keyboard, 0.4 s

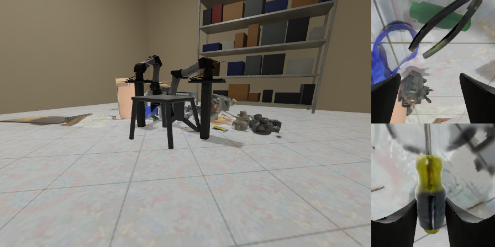R -149 339 1479, 11 84 54, 84 21 -50, 36. L -348 251 1606, -1 100 0, 16 0 -99, 83. Camera 366, 0 24 97, 100 -1 0

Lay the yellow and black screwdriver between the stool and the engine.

R> z27 L> x1
